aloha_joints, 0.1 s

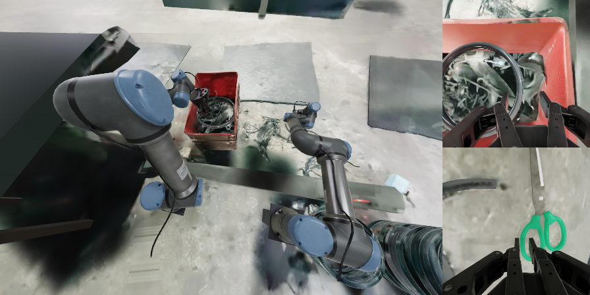R joints -95 -190 -23 -40 94 -104, 908 -497 22, 30 5 -95, 94 16 31, 17. L joints -74 -114 -109 -50 70 99, 588 247 402, 5 -35 -94, -99 -13 0, 52. Camera 50 -30 1125, 36 16 -92, 21 -97 -9
[-1.284, -1.989, -1.899, -0.876, 1.219, 1.723, 0.60, -1.650, -3.323, -0.398, -0.690, 1.648, -1.824, 0.20]

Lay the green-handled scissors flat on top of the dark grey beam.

[-1.284, -1.989, -1.899, -0.876, 1.219, 1.723, 0.60, -1.651, -3.327, -0.401, -0.680, 1.647, -1.824, 0.20]
